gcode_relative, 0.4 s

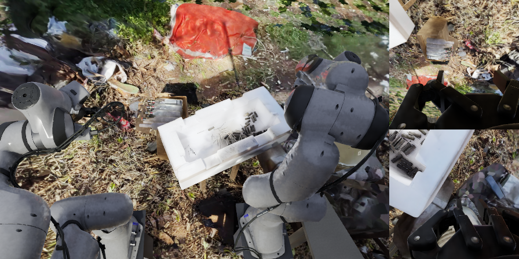R 487 -566 149, 16 16 -97, 78 -62 3, 35. L 350 353 350, 45 -2 -89, 4 100 0, 89. Camera -197 -28 1084, 53 -1 -85, -7 -100 -2

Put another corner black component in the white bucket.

T1 G91 G1 X-3.5 Y143.6 Z1.5 A2.0 B-4.6 C12.4 S35.2
